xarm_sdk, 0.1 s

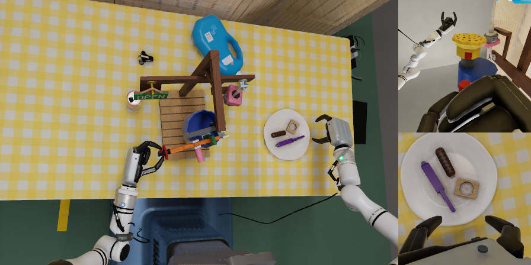R 458 -441 102, 10 25 -96, 97 -25 4, 62, tips -6 59 135, -6 139 142, -14 89 85, -32 88 81, -51 93 79. L 369 151 171, 29 -92 27, 95 31 2, 16, tips 13 76 132, 16 117 139, 20 86 84, 37 87 77, 56 94 73. Camera 347 258 1032, 10 -25 -96, -1 -97 25
right.set_servo_cartesian([458.1, -441.3, 102.3, 177.9, -15.3, 75.9])
right.set_gripper_position(508)
right.move_thumb(-6.2, 59.4, 135.1)
right.move_index(-5.7, 139.5, 142.3)
right.move_middle(-13.9, 88.8, 85.4)
right.move_ring(-31.9, 88.2, 81.2)
right.move_little(-51.0, 93.3, 78.7)
left.set_servo_cartesian([368.6, 150.6, 170.6, 4.8, 74.3, -67.3])
left.set_gripper_position(134)
left.move_thumb(12.8, 76.2, 132.0)
left.move_index(15.6, 117.3, 138.6)
left.move_middle(20.2, 86.4, 83.8)
left.move_ring(37.4, 87.5, 77.2)
left.move_little(55.6, 94.1, 72.6)

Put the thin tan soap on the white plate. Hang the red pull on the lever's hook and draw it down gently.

right.set_servo_cartesian([458.1, -441.3, 102.3, 178.0, -15.2, 76.0])
right.set_gripper_position(559)
right.move_thumb(-6.2, 59.8, 135.1)
right.move_index(-5.7, 139.3, 142.3)
left.set_servo_cartesian([367.6, 154.1, 184.2, 5.0, 74.4, -66.9])
left.set_gripper_position(0)
left.move_thumb(12.8, 75.8, 132.1)
left.move_index(15.6, 116.9, 138.4)
